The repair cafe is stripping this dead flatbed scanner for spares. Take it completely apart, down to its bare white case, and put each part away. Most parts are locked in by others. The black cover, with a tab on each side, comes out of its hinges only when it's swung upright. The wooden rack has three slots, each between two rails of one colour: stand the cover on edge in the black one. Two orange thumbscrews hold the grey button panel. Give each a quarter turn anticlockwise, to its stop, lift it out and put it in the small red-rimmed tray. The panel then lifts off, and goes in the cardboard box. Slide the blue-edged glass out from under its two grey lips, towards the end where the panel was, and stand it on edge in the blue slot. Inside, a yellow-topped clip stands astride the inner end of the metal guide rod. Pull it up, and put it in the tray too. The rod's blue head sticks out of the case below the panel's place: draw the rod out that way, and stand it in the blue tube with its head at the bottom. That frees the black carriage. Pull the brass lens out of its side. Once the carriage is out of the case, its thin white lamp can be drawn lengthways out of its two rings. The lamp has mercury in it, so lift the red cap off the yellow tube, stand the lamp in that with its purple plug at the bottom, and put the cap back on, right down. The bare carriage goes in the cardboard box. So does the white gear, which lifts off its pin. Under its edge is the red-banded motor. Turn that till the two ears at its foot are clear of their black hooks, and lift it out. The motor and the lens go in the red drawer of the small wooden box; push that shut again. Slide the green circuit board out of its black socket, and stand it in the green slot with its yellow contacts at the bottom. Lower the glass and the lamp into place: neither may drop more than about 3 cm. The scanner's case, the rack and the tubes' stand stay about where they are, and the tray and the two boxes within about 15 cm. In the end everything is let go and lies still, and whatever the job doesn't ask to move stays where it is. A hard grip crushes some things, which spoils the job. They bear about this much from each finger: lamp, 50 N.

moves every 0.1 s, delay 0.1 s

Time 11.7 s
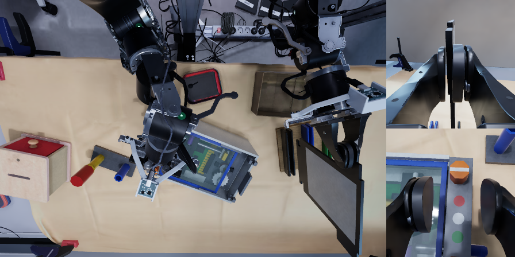C609 R480599189472559424406500535040e474600267 L568572208521457412403500476005e552601307

L500515501
L499509501e504498503
L499506500e505499502
L499504500
L498503500
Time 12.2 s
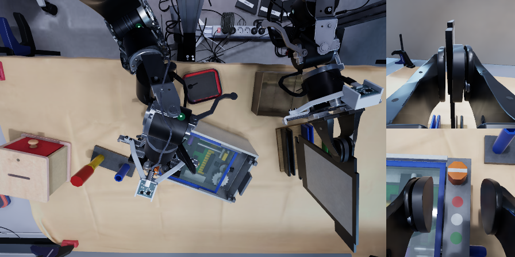C609 R479599189471559424406499535040e474600266 L570576208523457412403499475005e552601308

L498503500
L498503500
L498503500
L499502500
hold
hold
